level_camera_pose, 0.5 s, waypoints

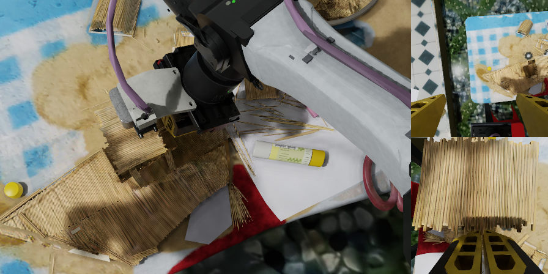R -42 662 167, -44 86 -25, -45 3 89, 0. L -291 451 28, -13 89 43, 96 0 28, 94. Camera 756, 0 98 21, 100 0 0
R489666292456586475455503589000 L427613257487589543596500528094

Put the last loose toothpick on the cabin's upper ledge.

R489666293455586477456501590015
